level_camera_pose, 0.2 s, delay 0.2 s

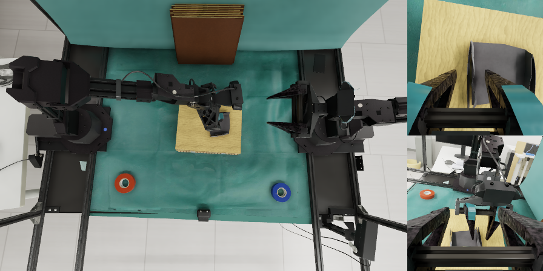R 198 506 160, -100 1 0, 0 -15 99, 62. L 69 676 203, 44 90 4, 10 0 -100, 36. Camera 794, 2 98 17, 100 -2 0
R550626290400501500500485599062 L517669301544590504510500400036

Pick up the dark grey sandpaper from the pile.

L518673301543590504509500400015
